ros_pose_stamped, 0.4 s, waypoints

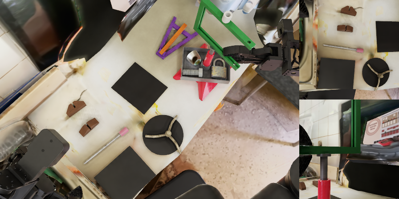R 358 -423 203, 64 77 1, 1 0 -100, 14. L 309 133 337, 12 -31 -94, -97 -23 -5, 105. Camera 146 6 1040, 25 -18 -95, -57 -82 0
right_pose: {position: {x: 0.3582, y: -0.4230, z: 0.2029}, orientation: {x: -0.664, y: 0.237, z: -0.246, w: 0.666}}
right_gripper: {position: 0.0142}
left_pose: {position: {x: 0.3089, y: 0.1327, z: 0.3372}, orientation: {x: 0.769, y: -0.616, z: 0.146, w: 0.086}}
left_gripper: {position: 0.1052}

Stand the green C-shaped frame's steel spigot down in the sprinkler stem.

right_pose: {position: {x: 0.3586, y: -0.4230, z: 0.1964}, orientation: {x: -0.663, y: 0.238, z: -0.245, w: 0.666}}
right_gripper: {position: 0.0000}
left_pose: {position: {x: 0.3088, y: 0.1326, z: 0.3371}, orientation: {x: 0.769, y: -0.616, z: 0.145, w: 0.085}}
